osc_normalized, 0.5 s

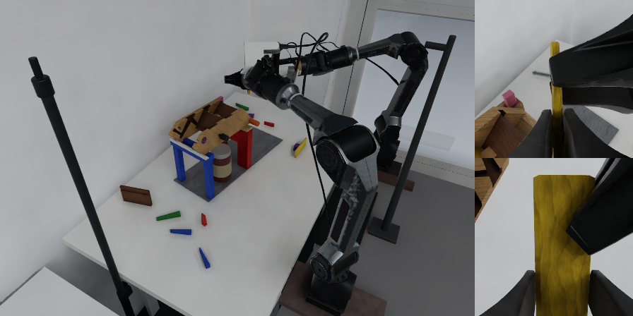R 397 -40 346, 73 68 -3, -20 25 95, 33. L 380 3 349, 52 -73 -44, -82 -57 -1, 6. Camera -27 787 775, 38 -68 -63, -87 -49 0

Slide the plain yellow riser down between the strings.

[-0.003, 0.011, 0.005, 0.002, 0.004, -0.007, -0.01, -0.004, 0.000, -0.003, 0.000, 0.000, 0.000, 1.00]
